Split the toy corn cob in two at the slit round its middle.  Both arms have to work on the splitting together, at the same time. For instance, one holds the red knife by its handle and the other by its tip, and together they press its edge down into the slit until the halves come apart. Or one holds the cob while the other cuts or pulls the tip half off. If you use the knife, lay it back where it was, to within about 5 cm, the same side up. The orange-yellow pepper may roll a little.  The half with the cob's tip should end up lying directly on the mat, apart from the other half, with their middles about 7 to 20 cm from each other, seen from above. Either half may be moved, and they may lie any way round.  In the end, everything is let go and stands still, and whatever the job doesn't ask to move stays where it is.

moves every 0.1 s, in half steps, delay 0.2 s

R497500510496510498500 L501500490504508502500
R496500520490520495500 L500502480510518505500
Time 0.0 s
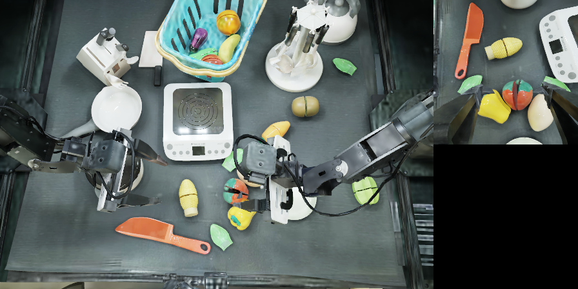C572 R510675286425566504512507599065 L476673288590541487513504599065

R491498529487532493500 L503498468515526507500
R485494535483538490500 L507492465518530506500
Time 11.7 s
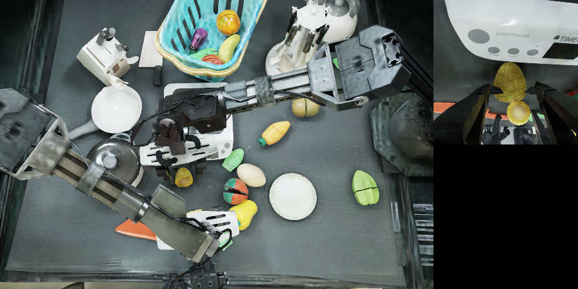C572 R484697295506596473599498516049 L489697275493596528598502518050

R498422502 L504418496
R496448502 L506444497
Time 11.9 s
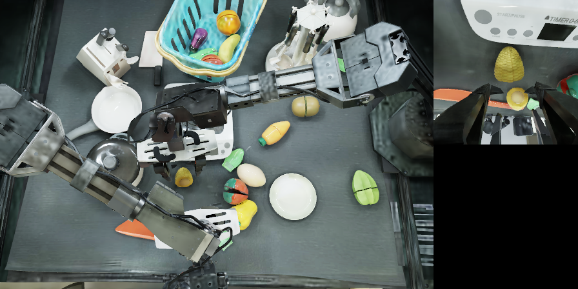C572 R484690295506596473599499516049 L489690275493596528598502518050

R496470502 L504466496
R496482500 L504480496
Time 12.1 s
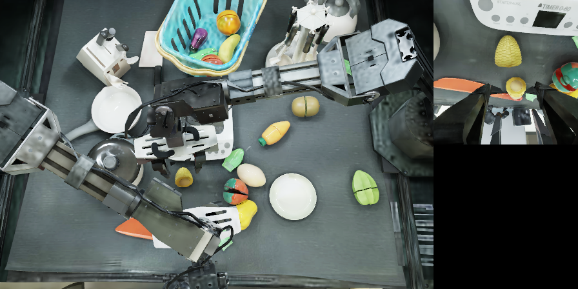C572 R484685295506596473599499516049 L490685275493596528598502518050

R496488502 L506482497
R496484502 L506482499
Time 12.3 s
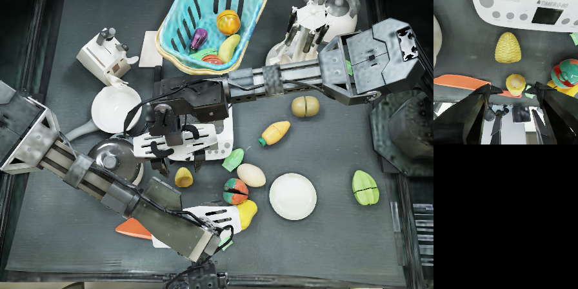C572 R484684295506596473599499516049 L490684275493596528598502518050

R498486500 L504482496
R498490502 L504486496
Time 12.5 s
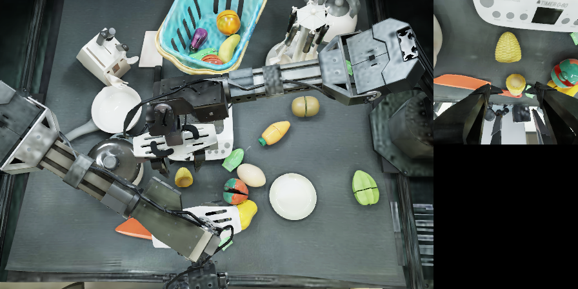C572 R484684295506596473599499516049 L490683275493596528598502518050

R498494500 L502492498
R498496502
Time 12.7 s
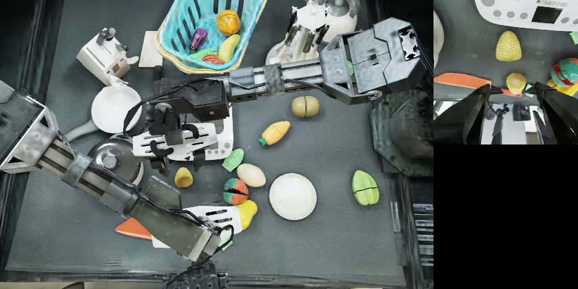C572 R484683295505596473599499516049 L490682274494596527598501518050

hold
hold
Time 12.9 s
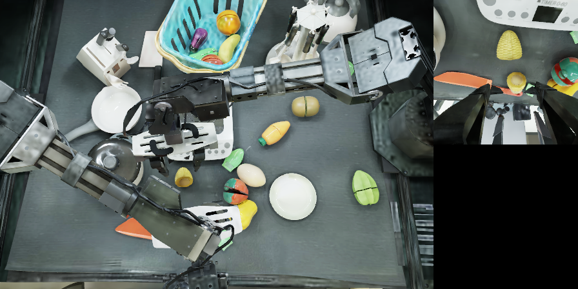C572 R483682295505596473599500516049 L490682274494596527598501517050

hold
hold
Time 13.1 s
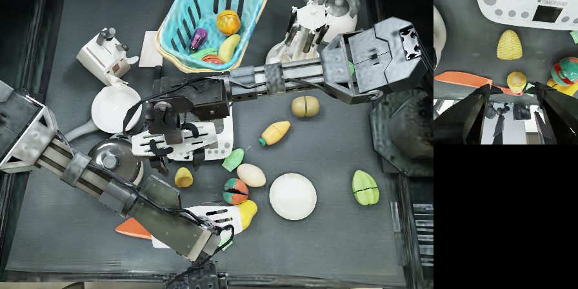C572 R483682295504596473599500516049 L490681274495596527598501517050

hold
hold
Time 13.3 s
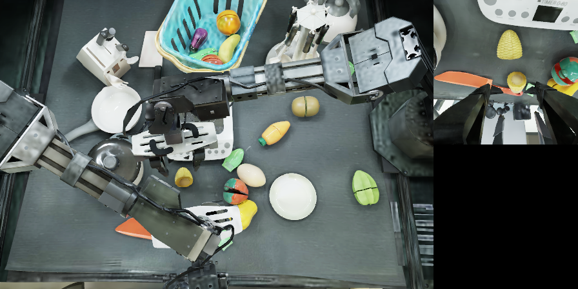C572 R483682295504596473599500516049 L490681274495596527598501517050

hold
hold
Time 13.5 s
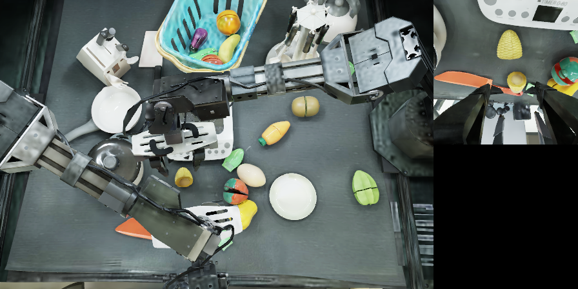C572 R483682295504596473599500516049 L490681274495596527598501517050

hold
hold
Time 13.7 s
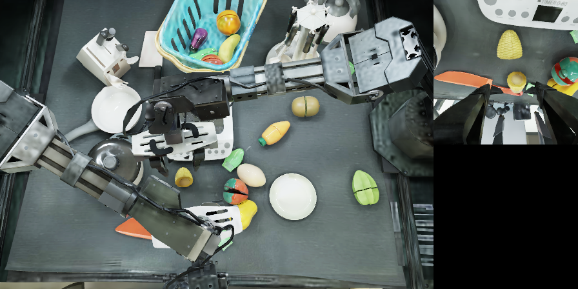C572 R483682295504596473599500516049 L490681274495596527598501517050

hold
hold
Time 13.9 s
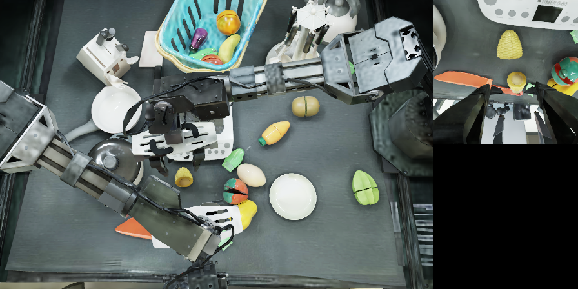C572 R483682295504596473599500516049 L490681274495596527598501517050

hold
hold
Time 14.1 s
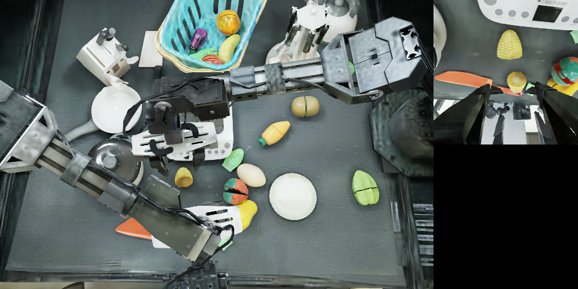C572 R483682295504596473599500516049 L490681274495596527598501517050

done
